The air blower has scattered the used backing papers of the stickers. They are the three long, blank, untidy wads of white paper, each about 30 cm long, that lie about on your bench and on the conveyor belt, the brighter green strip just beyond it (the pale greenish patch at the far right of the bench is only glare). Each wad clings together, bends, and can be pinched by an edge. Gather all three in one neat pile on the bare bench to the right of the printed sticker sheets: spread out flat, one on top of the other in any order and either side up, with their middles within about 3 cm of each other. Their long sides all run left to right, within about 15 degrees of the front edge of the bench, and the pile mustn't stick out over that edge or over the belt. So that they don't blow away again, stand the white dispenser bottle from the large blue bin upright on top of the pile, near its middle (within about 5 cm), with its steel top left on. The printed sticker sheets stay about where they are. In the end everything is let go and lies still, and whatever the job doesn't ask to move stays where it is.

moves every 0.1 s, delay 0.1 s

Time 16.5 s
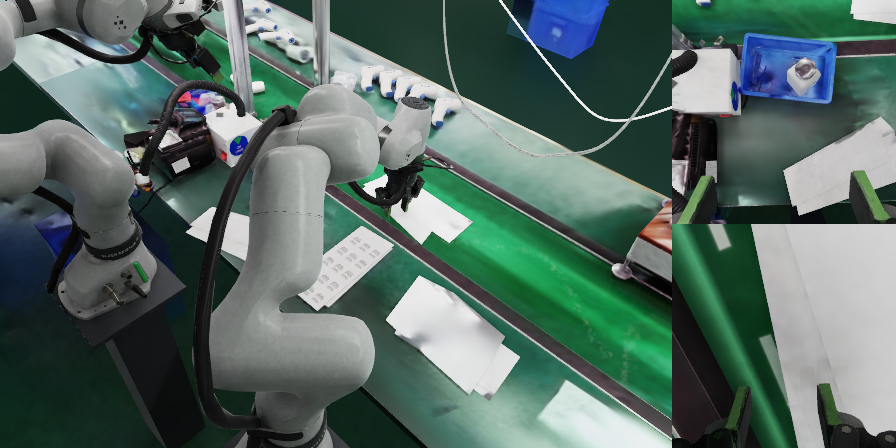C544 R543762528495600501589504545045e492641436 L429665541533589531569499427085e334618426

R508514506498499495500
R508515506499499495500
R508515507499499495500e504515505
R508513508499499495500e504514505
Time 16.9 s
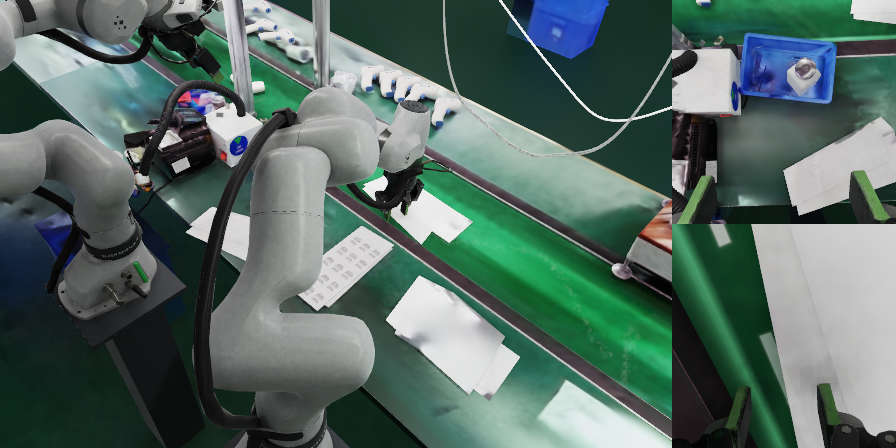C544 R543764528496600500589504545045e492642437 L429665541533589531569499427085e334618426

R508510509500500495500
R509508510501500496460
R511507510501500496460
R511506509501499496460
